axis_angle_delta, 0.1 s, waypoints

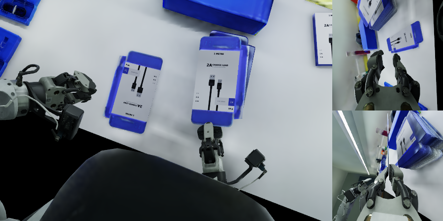R 315 -61 133, 91 42 -6, 8 -30 -95, 2. L 289 232 185, 49 -63 -60, -71 12 -70, 25. Camera 185 0 1037, 14 5 -99, 35 -94 0

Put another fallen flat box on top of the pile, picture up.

right position: -0.2 -0.4 -1.0; rotation: 0.92 0.28 -0.28 8.8; gripper: 0.0
left position: 0.0 0.0 0.0; rotation: -0.67 -0.59 0.46 0.2; gripper: 2.6
